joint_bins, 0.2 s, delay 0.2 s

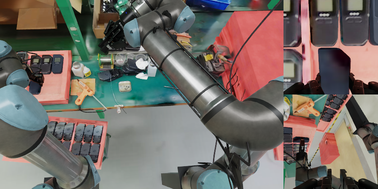R joints -62 -110 -78 -82 149 -76, 510 75 434, -41 76 -51, -91 -36 19, 20. L joints -60 -111 -111 -49 90 -149, 538 470 95, 0 0 -100, -2 -100 0, 54. Camera 69 -2 1035, 37 -8 -92, -8 -100 5

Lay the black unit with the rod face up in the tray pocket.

128 128 128 128 128 128 58 128 128 128 128 128 129 195
